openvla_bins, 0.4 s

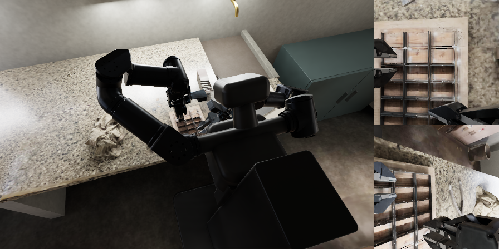R 72 28 1005, -73 54 42, -28 -80 53, 19. L -37 -30 1025, -1 52 85, 29 82 -50, 17. Camera 904, 0 -53 -85

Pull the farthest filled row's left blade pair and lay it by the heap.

129 129 130 129 128 129 44 128 129 128 128 128 128 39
